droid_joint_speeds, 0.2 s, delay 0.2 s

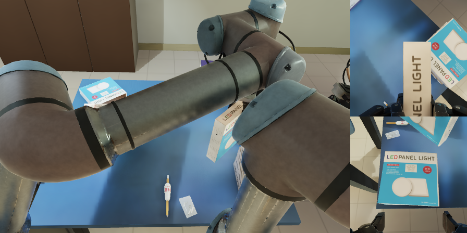R joints 37 -93 98 -81 -79 37, 388 -520 286, 0 30 -95, 100 -2 -1, 87. L joints 26 -62 54 -82 -90 163, 424 -253 342, 0 0 -100, -72 -70 0, 37. Camera -116 -31 837, 72 -5 -69, -3 -100 4

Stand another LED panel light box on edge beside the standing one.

[0.00, 0.00, 0.00, 0.00, 0.00, 0.00, 0.00, 0.24, 0.01, 0.21, -0.21, -0.01, 0.64, 0.59]
